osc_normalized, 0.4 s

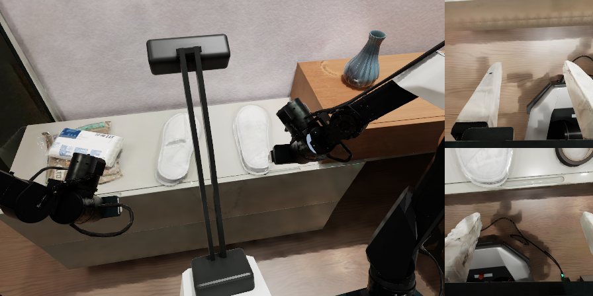R 284 -247 404, 47 -6 -88, -12 -99 0, 97. L 256 227 374, 45 -4 -89, -8 -100 1, 59. Camera -119 29 987, 63 -14 -77, -22 -97 0

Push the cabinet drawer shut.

[0.000, 0.000, 0.000, 0.000, 0.000, 0.000, -0.95, -0.003, 0.010, 0.006, -0.003, -0.012, -0.003, -0.19]
